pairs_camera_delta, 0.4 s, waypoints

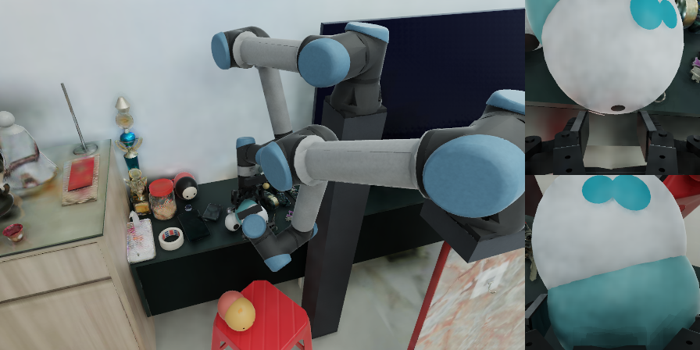R -59 145 1466, 3 96 27, -83 18 -53, 85. L -11 221 1387, 6 22 97, 92 -40 3, 38. Camera 1212, 0 -81 -59

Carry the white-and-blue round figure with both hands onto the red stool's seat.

R: position x=+13 y=+32 z=-28 rotation rx=-1.2 ry=+1.5 rz=-0.1 grip=-1 | L: position x=+1 y=+22 z=-21 rotation rx=+1.5 ry=-0.4 rz=+1.0 grip=-1
